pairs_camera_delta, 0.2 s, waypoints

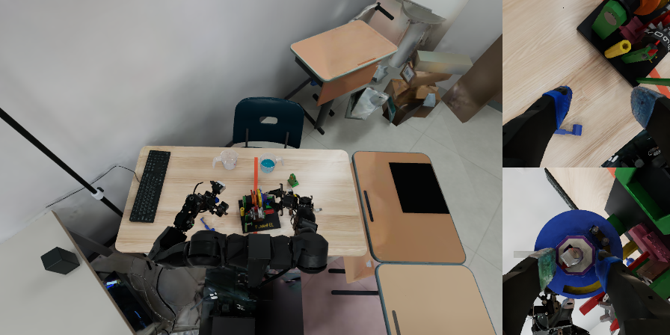R 70 145 1280, -88 -12 46, 5 94 34, 32. L -127 163 1167, 43 15 89, 77 44 -45, 51. Camera 1268, 2 -50 -87

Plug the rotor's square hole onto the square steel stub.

R: grip=-32 | L: position x=+25 y=-10 z=+14 rotation rx=+0.4 ry=+1.9 rz=+9.3 grip=+1
